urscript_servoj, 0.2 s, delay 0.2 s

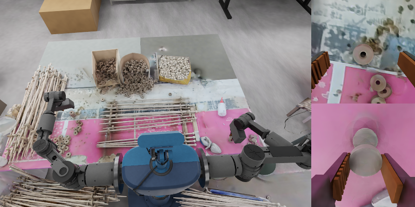R joints -17 -3 -120 -98 -75 -59, 264 -520 53, -1 0 -100, -100 5 1, 29. L joints 2 40 -47 -88 69 -9, 547 642 104, 32 6 -95, 21 -98 1, 68. Camera -179 25 1212, 55 -3 -84, -6 -100 -1
servoj([-0.2953, -0.0499, -2.1021, -1.7081, -1.3163, -1.0231]) # right
rq_move(147) # right
servoj([0.0340, 0.7004, -0.8201, -1.5280, 1.2102, -0.1643]) # left
rq_move(0) # left

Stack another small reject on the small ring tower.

servoj([-0.3233, -0.0503, -2.0847, -1.7165, -1.2889, -1.0371]) # right
rq_move(183) # right
rq_move(2) # left
